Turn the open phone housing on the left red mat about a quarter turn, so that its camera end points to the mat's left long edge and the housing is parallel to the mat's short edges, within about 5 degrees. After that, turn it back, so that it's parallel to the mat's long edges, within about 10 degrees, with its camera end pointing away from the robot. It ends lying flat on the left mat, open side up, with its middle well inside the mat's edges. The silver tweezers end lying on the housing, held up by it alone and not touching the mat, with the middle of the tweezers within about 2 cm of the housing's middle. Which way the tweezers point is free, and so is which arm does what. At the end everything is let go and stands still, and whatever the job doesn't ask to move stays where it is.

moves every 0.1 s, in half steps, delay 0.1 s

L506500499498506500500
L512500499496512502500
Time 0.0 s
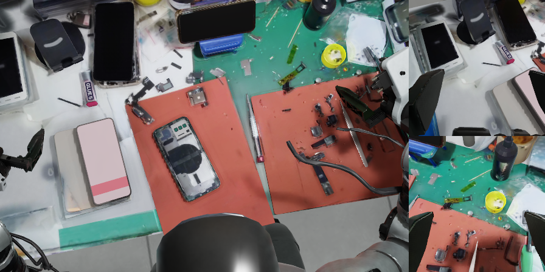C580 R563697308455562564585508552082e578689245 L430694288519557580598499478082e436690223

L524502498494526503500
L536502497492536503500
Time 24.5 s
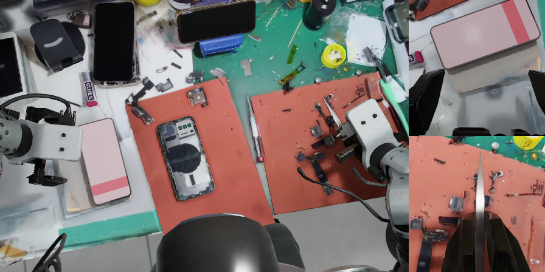C580 R559717290467578553586501551008e582691228 L447707278538593496492499400081e432653234

R418494496500454502493
R418494494500454500493
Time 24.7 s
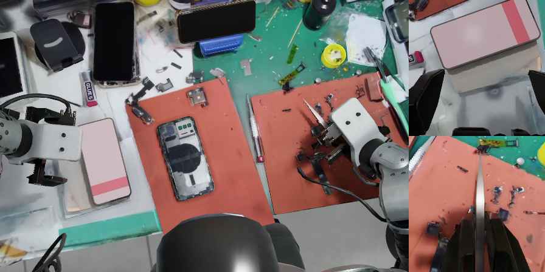C580 R553717290459577549578502563008e582690231 L447707278538593496492499400081e432653234

R418498492500454500493
R419500488500454500493e502482540
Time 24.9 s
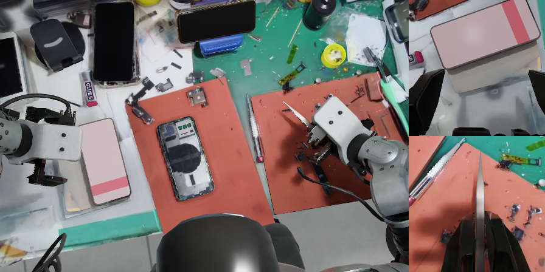C580 R546716290453577543569501573008e582688234 L447707278538593496492499400081e432653234

R419500488500452500493e500482544
R419502486498454500493
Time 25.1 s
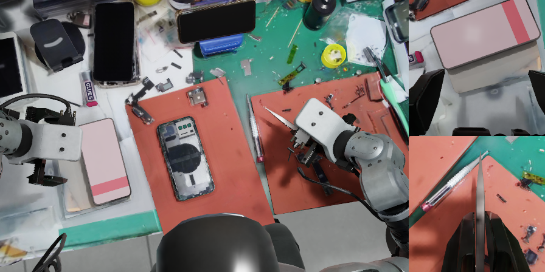C580 R538716289448577536557501582008e582687238 L447707278538593496492499400081e432653234

R417504484498454502493
R419504482498454500493
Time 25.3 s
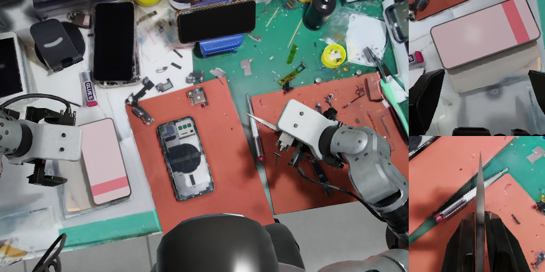C580 R531716289443577528545501589008e581686243 L447707278538593496492499400081e432653234

R423506483498456500493
R421508483498456500493
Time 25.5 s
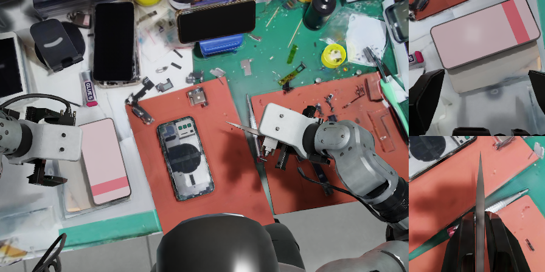C580 R524716287439577519532502595008e580685247 L447707278538593496492499400081e432653234

R421508485500456500493
R419510484502456498493
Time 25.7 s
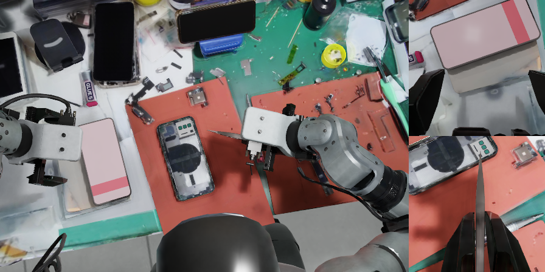C580 R517716285437577510519503598008e577685252 L447707278538593496492499400081e432653234

R421512483502456498493
R449510489502472498493
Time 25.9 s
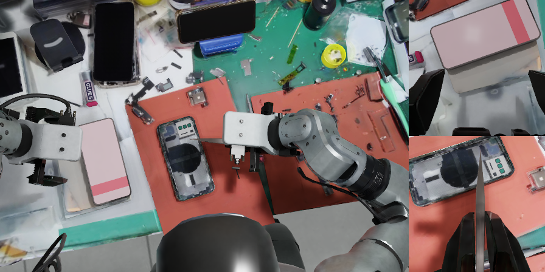C580 R509717283436577501505502600008e573685256 L447707278538593496492499400081e432653234

R453512490502474498493
R449510491502474500493
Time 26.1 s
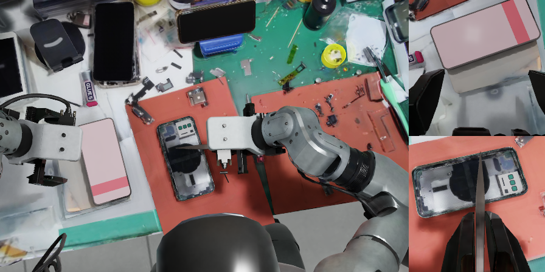C580 R505718281437577495496503600008e569685260 L447707278538593496492499400081e432653234

R444508493504472500493
R458516494502478500493
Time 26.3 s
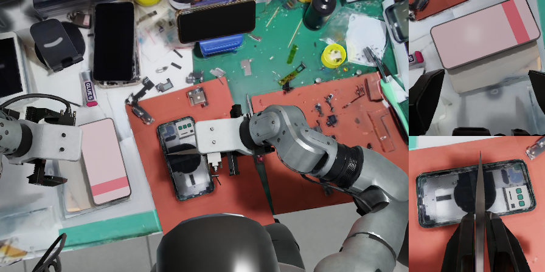C580 R500719280437577489487503599008e566685262 L447707278538593496492499400081e432653234

R466516495504484500493
R472514499504488500493
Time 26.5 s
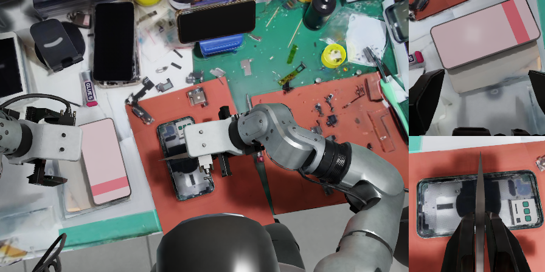C580 R497721279438577485481504598008e563686263 L447707278538593496492499400081e432653234

R476508502506490501493
R478504502506490503493
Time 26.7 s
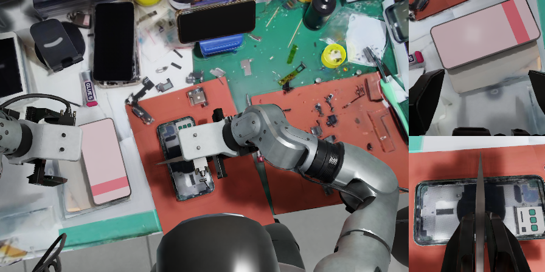C580 R495723278439577483478504597008e562686263 L447707278538593496492499400081e432653234

R480500502504492502493
R484502504504494502493
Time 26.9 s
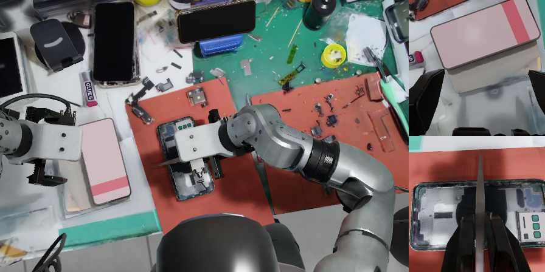C580 R494725278439577482476504597008e561687264 L447707278538593496492499400081e432653234

R487504505504496502493
R489506505506496503493
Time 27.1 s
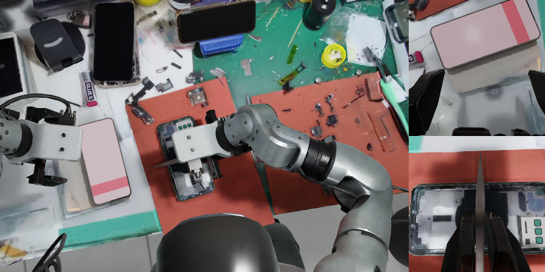C580 R493726278440577481475504597008e560687264 L447707278538593496492499400081e432653234

R489502505506498503493
R491496505
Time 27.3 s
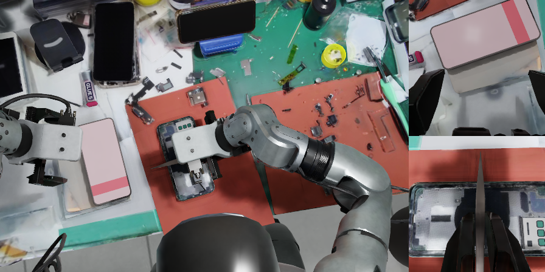C580 R493726277440577480474504596008e560687264 L447707278538593496492499400081e432653234

R493496505
R493496505
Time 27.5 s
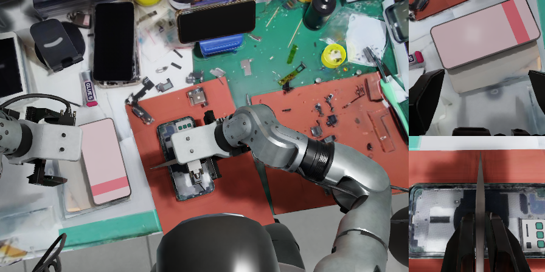C580 R493727278439577481473503596008e559687263 L447707278538593496492499400081e432653234

R493496505
R493496505
R494496503
R494496503
R496496504
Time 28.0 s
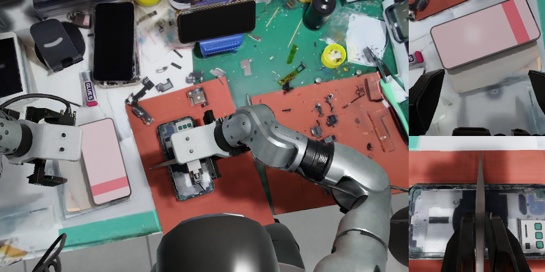C580 R492726278439577481473502596008e559687263 L447707278538593496492499400081e432653234

R498496502
R498496502
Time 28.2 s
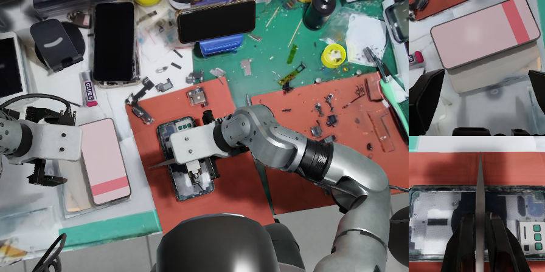C580 R492726278439577481473502596008e559688263 L447707278538593496492499400081e432653234

R500496502
R500496502
R498496502
R500496502
R500496502
R500496502
R500496502
R500496502
R498496502500500500525
R498496502500500500525
R498496502500498500518
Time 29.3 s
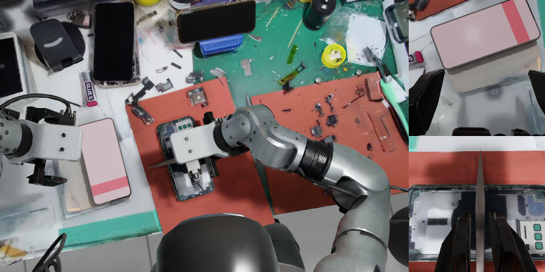C580 R492727278439577482474502596022e559688264 L447707278538593496492499400081e432653234

R498496502
R498494502
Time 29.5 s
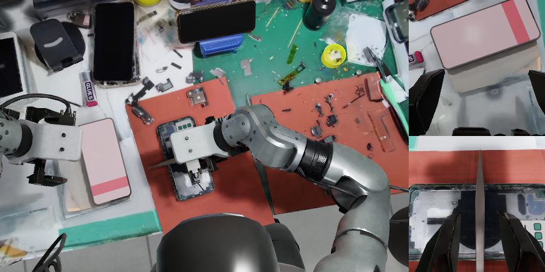C580 R492727278439577481474503597032e559687264 L447707278538593496492499400081e432653234

R496494502
R496494502
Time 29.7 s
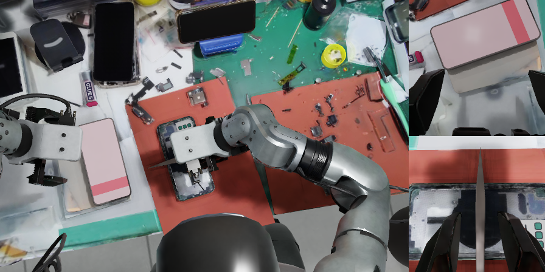C580 R493727278440577481474503596032e559687264 L447707278538593496492499400081e432653234

R496494502
R496492502
R498482502
R498470502
R511442507502500502540
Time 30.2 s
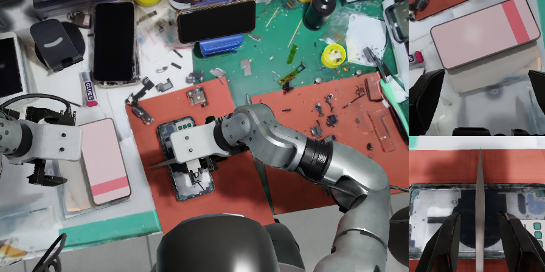C580 R493726278440578481473503596032e559687264 L447707278538593496492499400081e432653234

R527422513502500502540
R545414516500498504535
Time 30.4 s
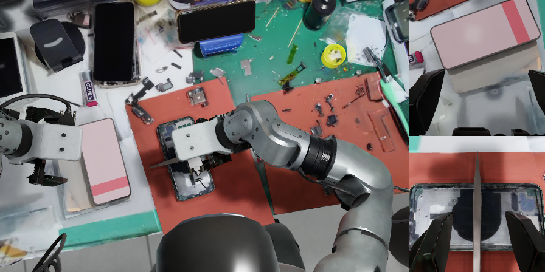C580 R494722279440578482474502596056e561685265 L447707278538593496492499400081e432653234

R557416517500498504516
R560428522500500504506
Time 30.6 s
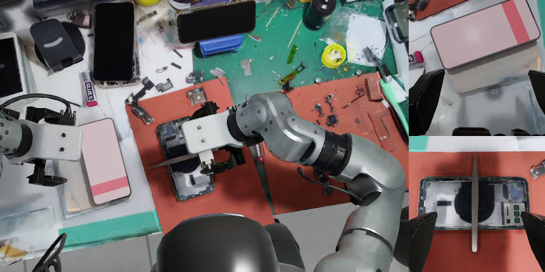C580 R499715281441578483474502597078e564681265 L447707278538593496492499400081e432653234

R553436517499496506500
R533456513499496506500
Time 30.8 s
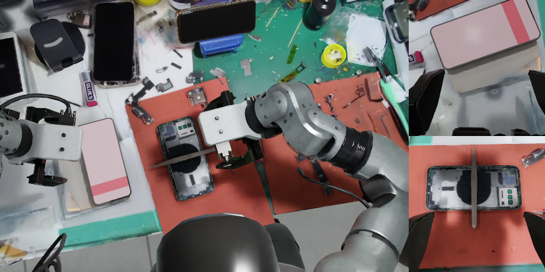C580 R505710283441578483475502597081e568678265 L447707278538593496492499400081e432653234

R519470510
R512480505
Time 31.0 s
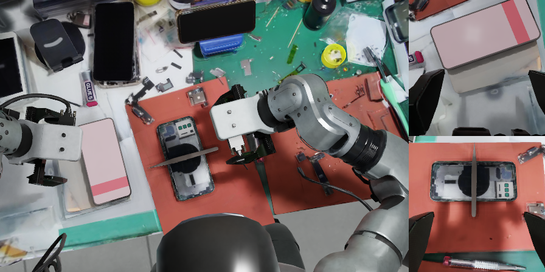C580 R508707284440578482474502596081e570676264 L447707278538593496492499400081e432653234

R508486505
R502490504
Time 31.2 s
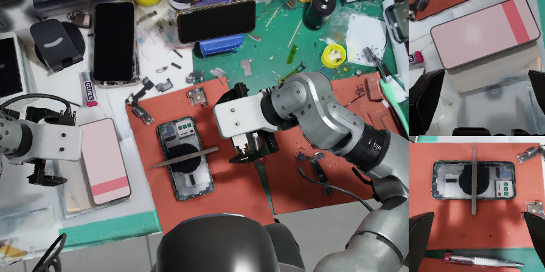C580 R509706284440578482473502596081e571675264 L447707278538593496492499400081e432653234

R500492502
R500492502
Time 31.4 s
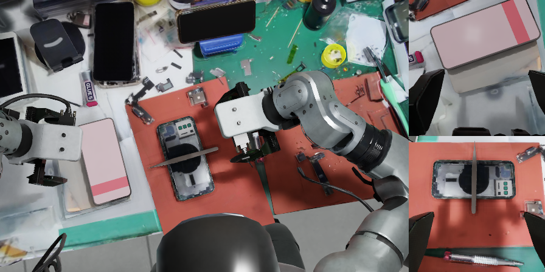C580 R510706285440578482473502596081e571675264 L447707278538593496492499400081e432653234

R498492502
R498492502
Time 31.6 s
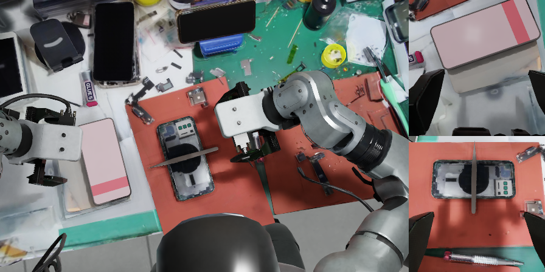C580 R510706285440578482473502596081e571675264 L447707278538593496492499400081e432653234

R500492502
R500492502
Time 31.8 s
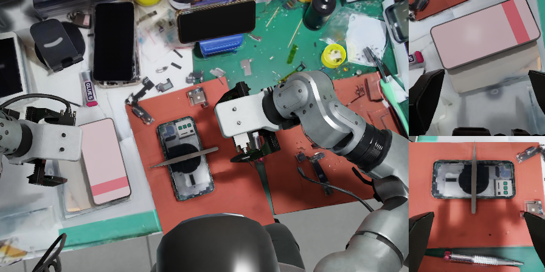C580 R510706285440578482473502596081e571675264 L447707278538593496492499400081e432653234

R498492502
R498492502
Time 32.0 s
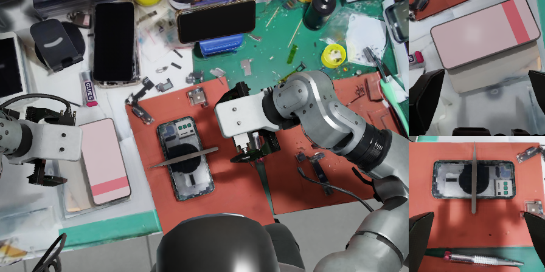C580 R510706285440578482473502596081e571675264 L447707278538593496492499400081e432653234

R500492502
R500492502
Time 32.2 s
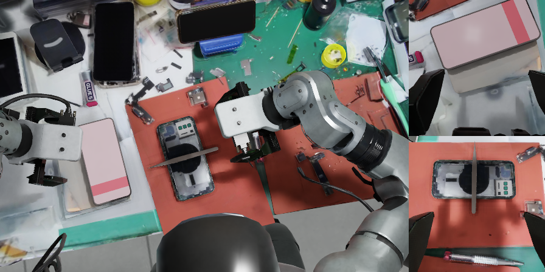C580 R510706285440578482473502596081e571675264 L447707278538593496492499400081e432653234

R498492502
R498492502
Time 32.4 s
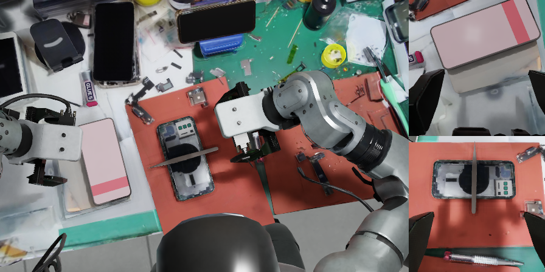C580 R510706285440578482473502596081e571675264 L447707278538593496492499400081e432653234

R500492502
R498492502
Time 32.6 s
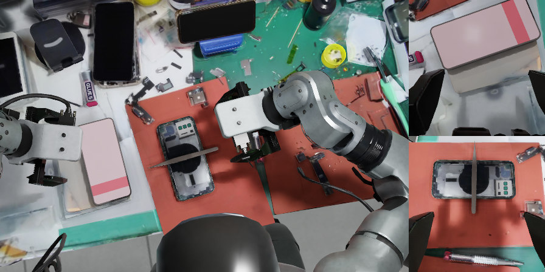C580 R510706285440578482473502596081e571675264 L447707278538593496492499400081e432653234

R498492502
R500492502
R500492502
R498492502
R498492502
R500492502
R500492502
done
